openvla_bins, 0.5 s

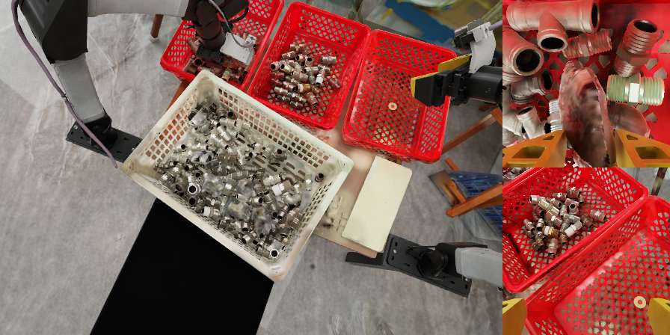R 360 -186 588, -46 -40 79, 85 -45 27, 76. L -80 -306 807, 12 10 99, -34 94 -5, 28. Camera 769, 1 -27 -96

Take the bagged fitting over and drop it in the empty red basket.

95 110 140 145 112 97 203 154 128 93 102 167 125 1
